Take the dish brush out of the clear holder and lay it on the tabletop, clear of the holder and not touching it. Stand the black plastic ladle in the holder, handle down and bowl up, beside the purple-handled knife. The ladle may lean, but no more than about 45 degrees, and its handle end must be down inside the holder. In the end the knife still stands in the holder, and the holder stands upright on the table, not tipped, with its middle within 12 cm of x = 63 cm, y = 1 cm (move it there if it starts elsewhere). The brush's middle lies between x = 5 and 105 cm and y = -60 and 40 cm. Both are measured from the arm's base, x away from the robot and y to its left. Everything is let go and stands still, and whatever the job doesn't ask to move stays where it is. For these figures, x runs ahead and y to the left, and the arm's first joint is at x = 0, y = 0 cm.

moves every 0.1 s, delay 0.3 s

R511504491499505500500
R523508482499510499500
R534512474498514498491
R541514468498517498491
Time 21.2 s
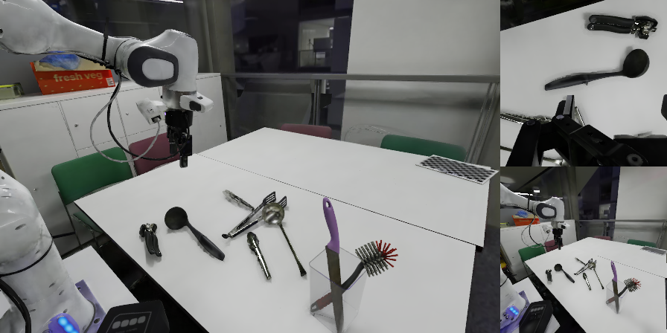C525 R443577426480598503447486583087e369487345

R542516467497517497493
R531512476498513498500
R531512477497513497495
R533511476497514497495
R538512471497516497494
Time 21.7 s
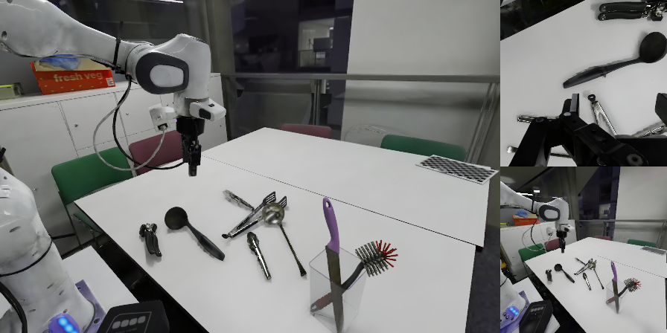C525 R454581417481598505461487591078e371486347

R530510476497512497500
R533510475497513497495
R535510475497514497495
R540511472497516497500
R533508477497512498500
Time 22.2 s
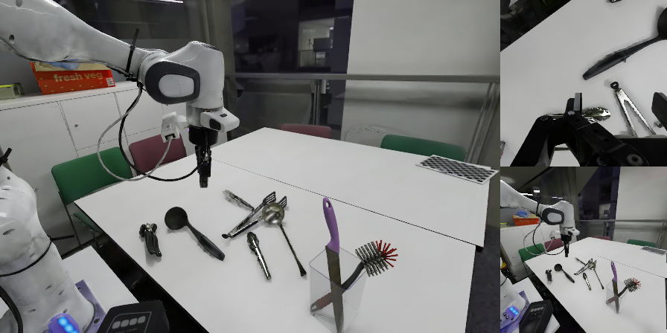C525 R464585409483598506476490596072e374486349

R535508476497513498495
R538508475496514498495
R543510471496516497495
R535507477496512498500
R536508476496513498495
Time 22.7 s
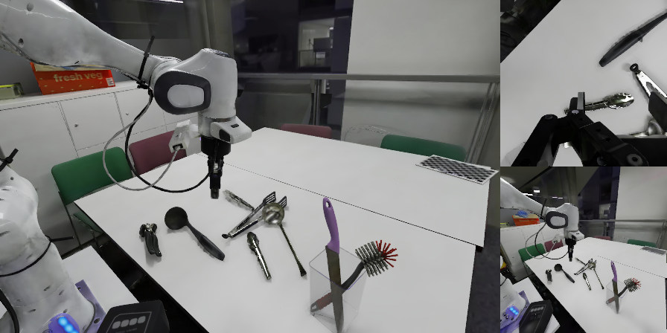C525 R474589401486599507492491599065e379486351

R538509475496514498495
R543510471496516498500
R535507476497512498500
R537508475497512498500
R539509475497514498500
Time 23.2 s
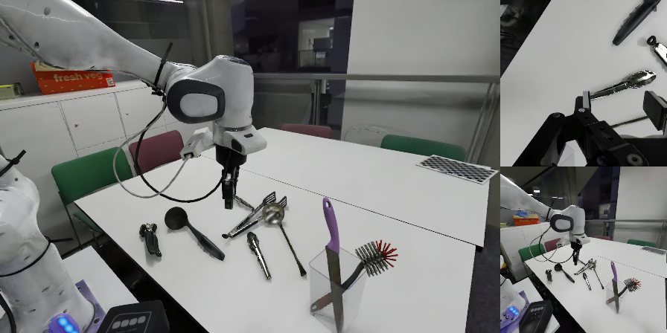C525 R485593393489599507508494599058e385487354

R543510472497516498500
R535508477497513498500
R536509477497513498493
R538509477498514498493
R542510473498516498494
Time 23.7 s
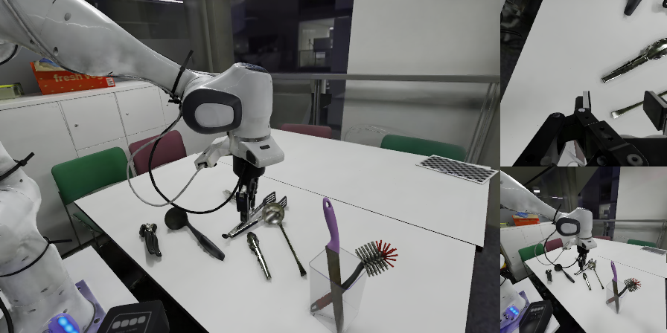C525 R496597384492600506524496597058e392488357

R535507479499513499500
R536509479499514499500
R539509478499515498500
R543511475499517498500
R535508481499513498500
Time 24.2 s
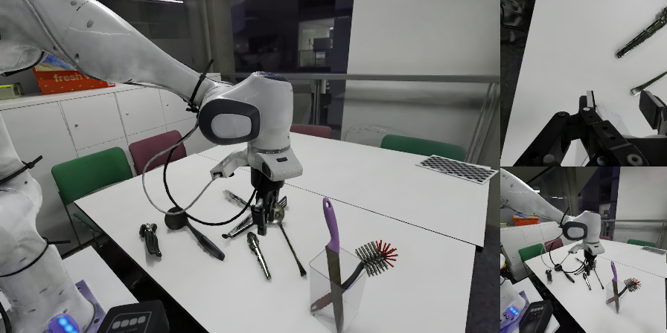C525 R507601375494600503539499592051e400490360

R537509479499513498493
R539510478499515498493
R540509477499515498495
R540510476499515498500
R538510478499514498500
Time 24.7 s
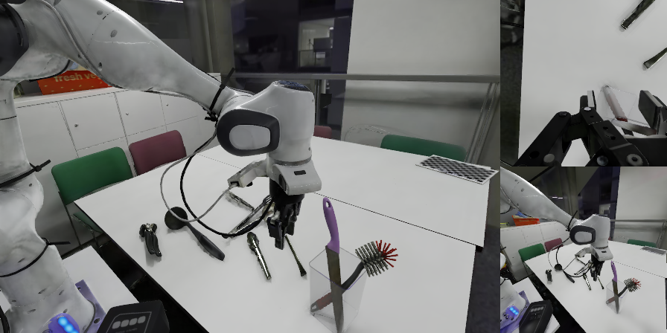C525 R518605367496600502553500585046e409494362

R535508481500513498500
R528505487500509499500
R525504489500508499500
R522502491500507499500
R519501492501507499500
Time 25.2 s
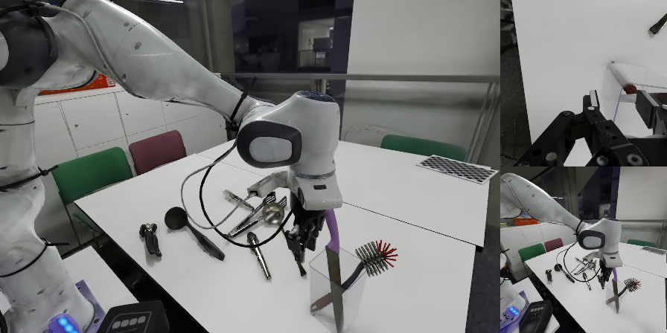C525 R528609359498600500566501575044e418499364

R517501492501506499500
R515500492501506499500
R514500492501505499500
R514500493501505499500
R515501493501505499500
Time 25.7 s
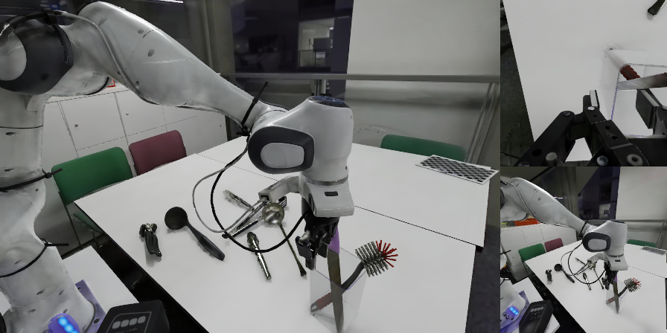C525 R533611356499600499570501571044e422502364

R513500495501504500500
R511499497501504500500
R508499498501503500500
R506498499
R505497499
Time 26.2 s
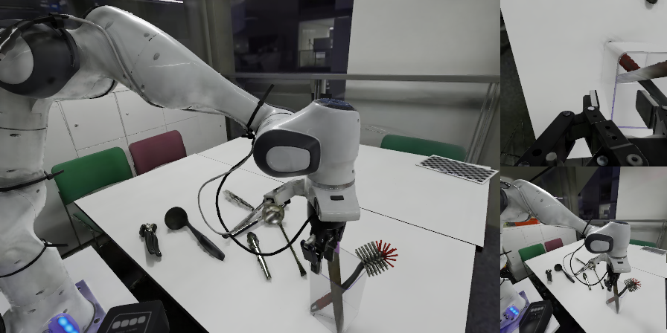C525 R536611354500600499573501568044e424503365

R505497499
R504497499
R502499499
hold
hold
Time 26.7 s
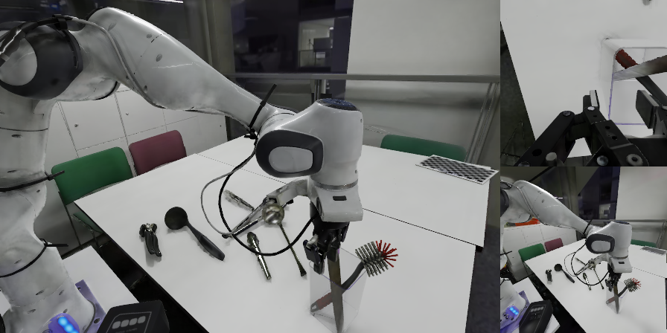C525 R537611354500600500574500567044e425504365

hold
hold
hold
hold
R499509500500500500494
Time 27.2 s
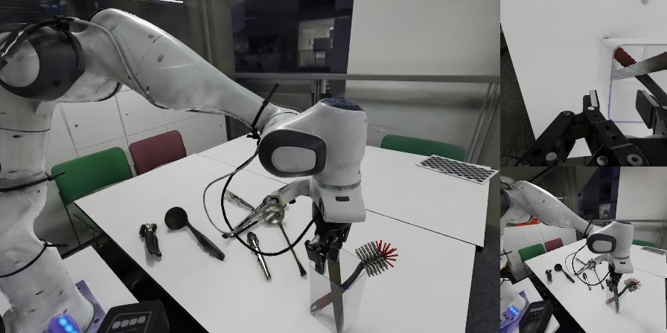C525 R538611353500600500575500567044e426504365

R499518500500501500494
R499527499500501500493
R500530499
R501528498
R501520499
R501515500
R501512500500500497500
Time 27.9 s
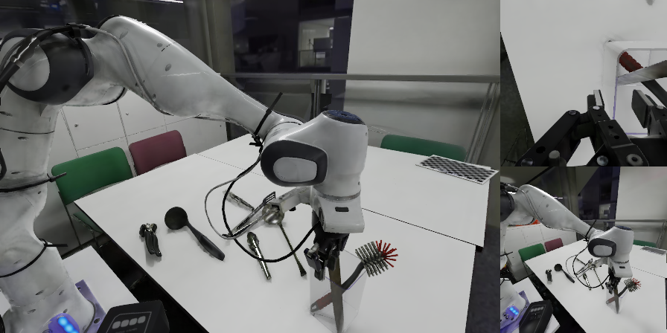C525 R537617353497600500575502566036e428506365

R500512501500500497500
R500512501501500497500
R499510501
R499510501
R499510500
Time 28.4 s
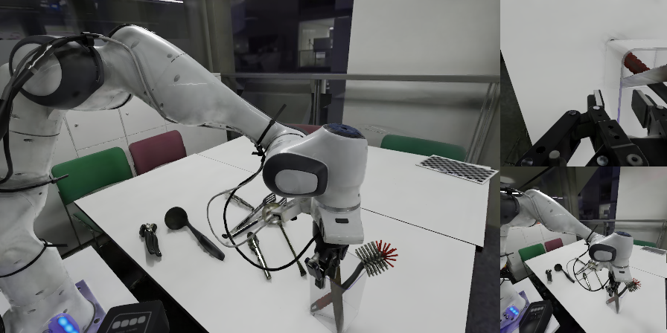C525 R538622353497600499576502565036e430509366

R499509500
R499507500500499497493
R499505501500499497493
R498504501500499497486
R498504501500499497492
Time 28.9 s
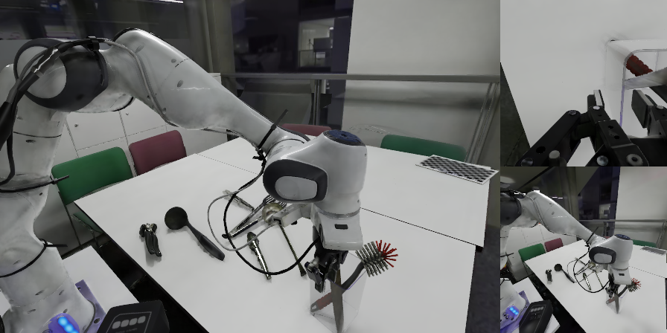C525 R538625353497600500577502564035e431510366

R498503501500499498473
R497501501500499498479
R497499501501499499481
R497497500501499499492
R497497500
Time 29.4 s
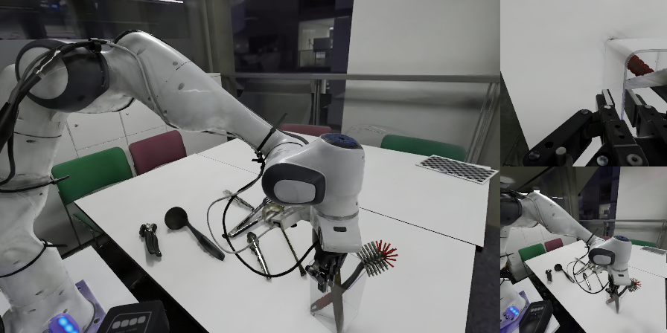C525 R538627353499600499577501564013e432510367

R497497500
R497497500
R497497501
R498497501
R499497501
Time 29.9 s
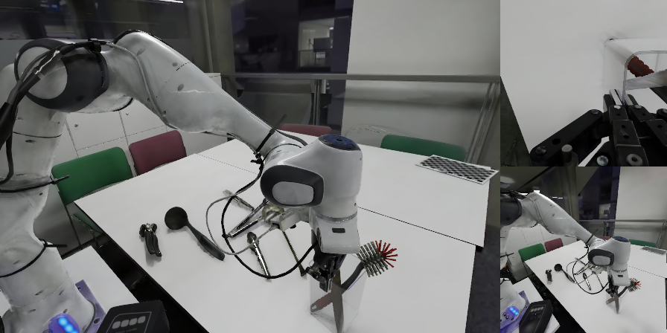C525 R538627353500600500576500564003e431510366

R501497501
R502497500
R502497500
R502497500
R502497500
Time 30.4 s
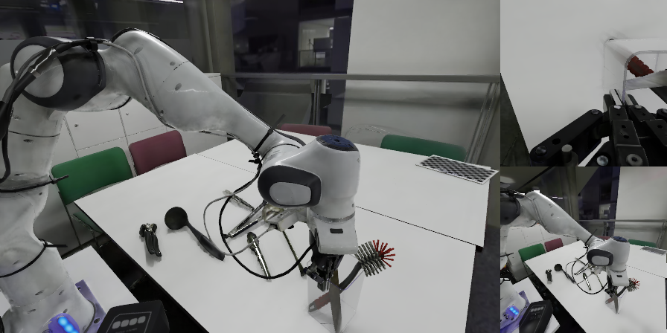C525 R537627353500600500576500565003e431509366

R502498500
hold
hold
hold
hold
R500487501
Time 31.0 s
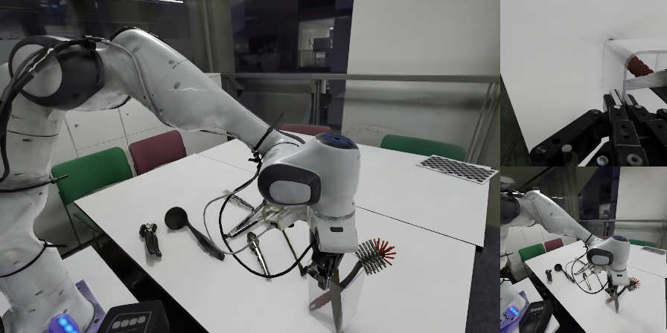C525 R537626353500600500576500565004e430508366

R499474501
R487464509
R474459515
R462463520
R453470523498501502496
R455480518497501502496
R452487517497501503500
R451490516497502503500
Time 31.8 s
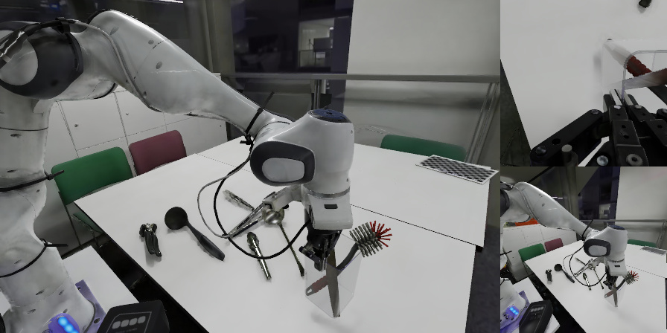C525 R534614358502600503575497566002e423503365

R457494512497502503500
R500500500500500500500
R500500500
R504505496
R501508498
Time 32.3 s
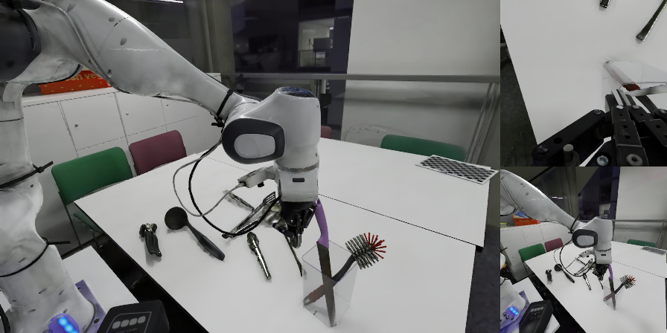C525 R522606366502600503575497566000e411495363

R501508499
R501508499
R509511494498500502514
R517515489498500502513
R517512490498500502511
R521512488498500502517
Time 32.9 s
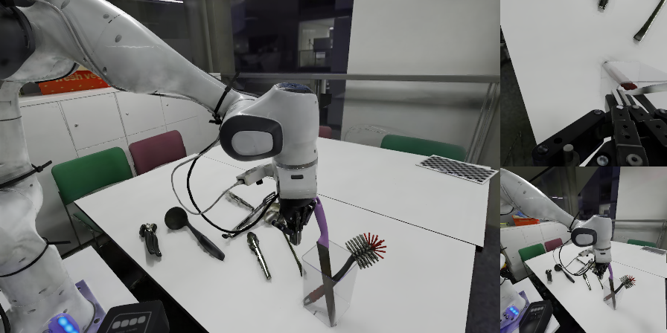C525 R523605366502600504575496566001e411495363

R521510488497500502515
R521509488498500502515
R517507490498501502507
R514506491499501503508
R512505493499500503508
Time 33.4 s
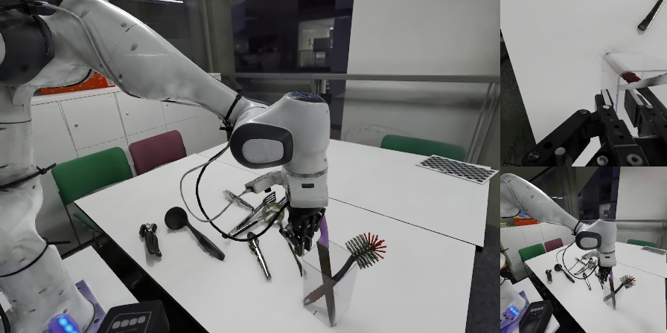C525 R527609363502600501575498566024e415497365

R512504493499500503507
R511504493499500503500
R509503495
R509504495
R509504494
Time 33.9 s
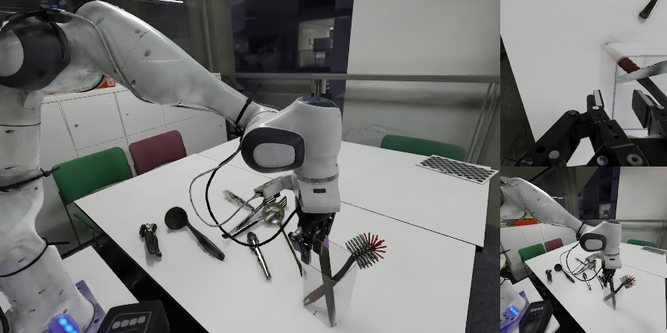C525 R531611360501600500575499566036e420500366

R507503495
R505502496
R504501498
R503501499
R502501499
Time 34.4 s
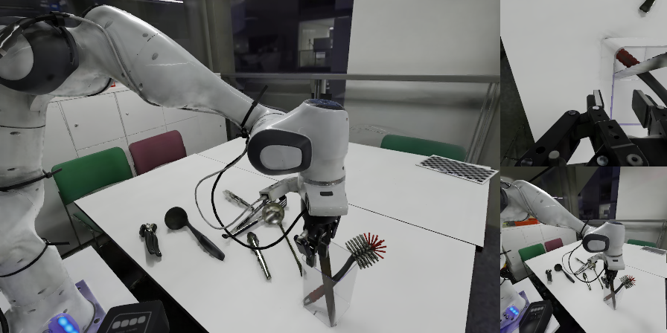C525 R534612359501600499575500566036e422502366

R502501499
hold
hold
hold
hold
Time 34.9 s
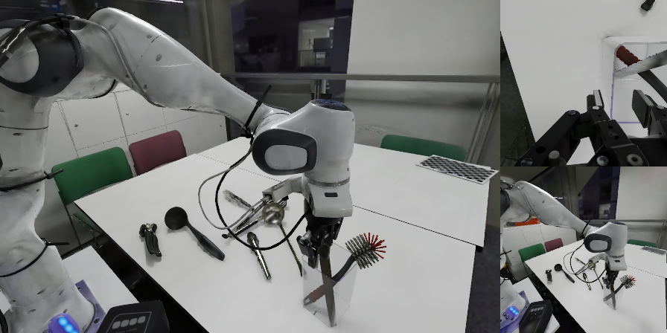C525 R535612358499600499575501566036e424503366

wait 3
R499508501
R498517501
R498525501
R499528500
R500527500
R500519499
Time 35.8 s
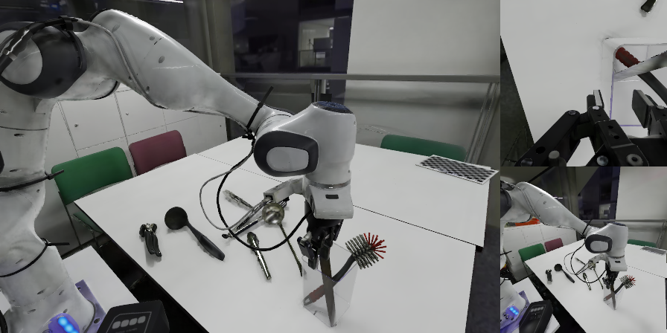C525 R534614359498600500575502566036e425504367

R500515499500500497500
R500512499500500497500
R499512499500500497500
R499512499500500497500
R499512499500500497500
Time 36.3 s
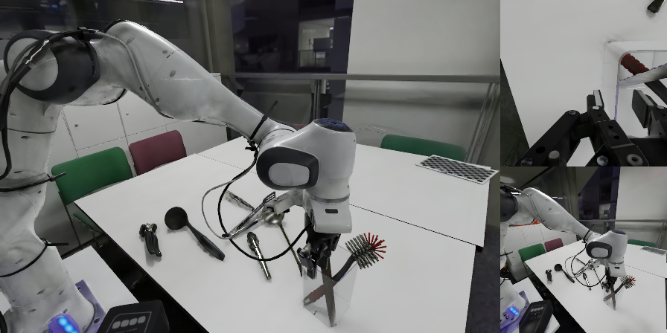C525 R534622359497600499575503566036e428507368

R499512499
R499510499500500497492
R499508499500500497492
R499506499500500497486
R499504499500500498492
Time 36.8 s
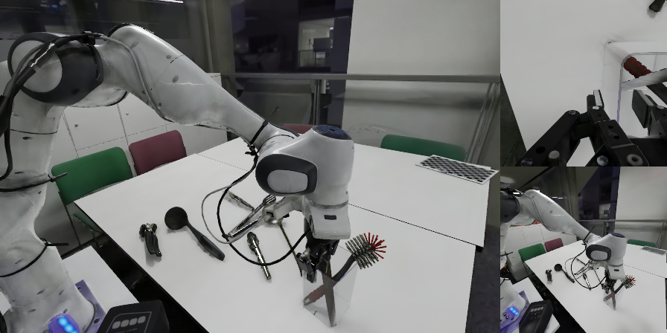C525 R534625359497600500575502566036e428507368

R499503499499500498473
R499502499499500498479
R499502499499500498481
R499502499499500498492
R498502499
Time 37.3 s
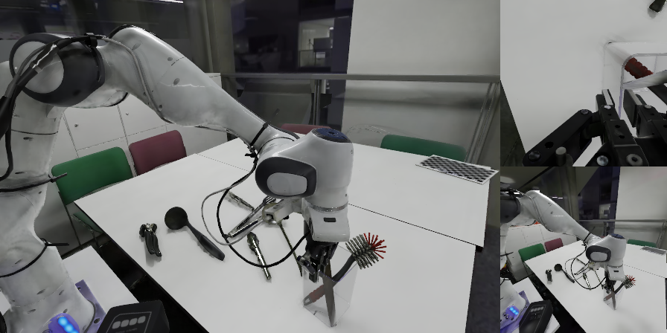C525 R534626359498600500575502566013e429508368

R497502500
R497502500
R497502500
R497502500
R497502500
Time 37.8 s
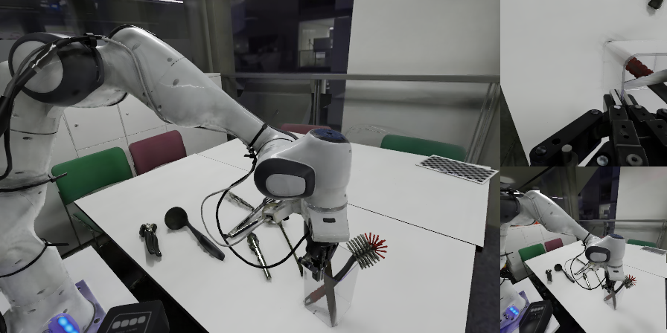C525 R535626359500600500576500565003e428507368

R496488500
R495475501
R487462509
R478450516
R467444523
R459443528
R453446529
R451450528
